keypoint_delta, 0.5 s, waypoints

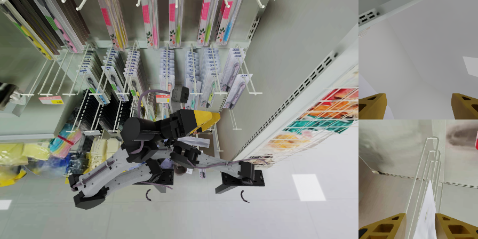R -26 987 403, 53 31 79, 17 -95 26, 26. L 76 339 201, 85 -53 -1, -48 -76 -43, 60. Camera 1382, 0 87 49, 100 0 0

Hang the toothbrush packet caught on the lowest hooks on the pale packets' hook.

R497493500503476509496526495 L500500500502503502497496498
